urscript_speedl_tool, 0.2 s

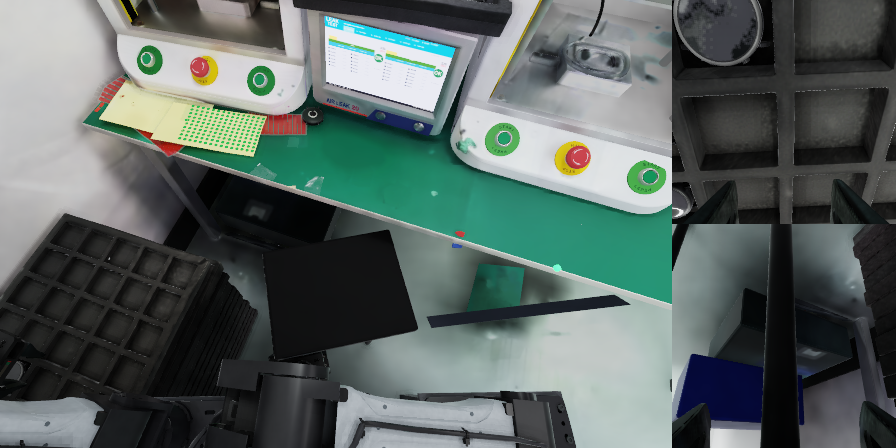R -79 819 73, -12 80 58, -98 1 -22, 72. L -524 627 25, 4 100 -1, 32 -1 95, 46. Camera 561, 0 90 43, 100 0 0

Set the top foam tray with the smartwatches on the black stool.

speedl(in_tool([0.041, -0.063, -0.079, 0.01, 0.43, 0.13]), a=5) # right
rq_move(64) # right
speedl(in_tool([0.009, 0.000, 0.090, 0.00, 0.00, 0.00]), a=5) # left
rq_move(140) # left
